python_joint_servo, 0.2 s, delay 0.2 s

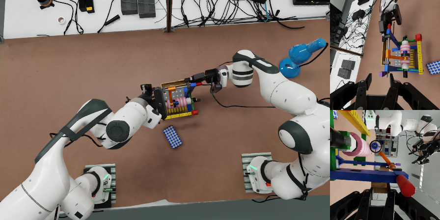R joints 21 32 0 -110 101 98 124, 527 -65 249, -12 99 1, -6 -2 100, 33. L joints -45 -17 0 -133 18 148 26, 427 110 399, 49 -30 -82, -87 -14 -47, 50. Camera 237 72 1203, 14 -1 -99, -7 -100 0
right.servo_j([0.363, 0.562, -0.009, -1.916, 1.757, 1.707, 2.162])
right.gripper.move(0.033)
left.servo_j([-0.792, -0.290, 0.006, -2.316, 0.317, 2.576, 0.455])
left.gripper.move(0.050)

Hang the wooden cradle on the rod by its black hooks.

right.servo_j([0.358, 0.558, -0.003, -1.922, 1.762, 1.721, 2.158])
right.gripper.move(0.045)
left.gripper.move(0.088)
